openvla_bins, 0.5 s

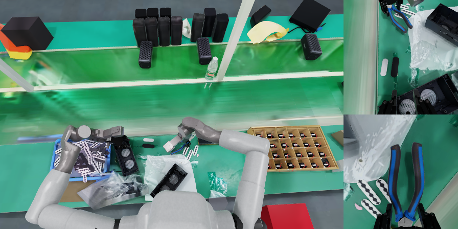R 76 171 1164, 0 43 90, -56 -75 35, 47. L -244 157 1037, 65 31 69, 3 90 -43, 30. Camera 1177, 0 -43 -90

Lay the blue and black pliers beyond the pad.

99 129 137 128 139 152 9 139 139 133 129 128 170 107
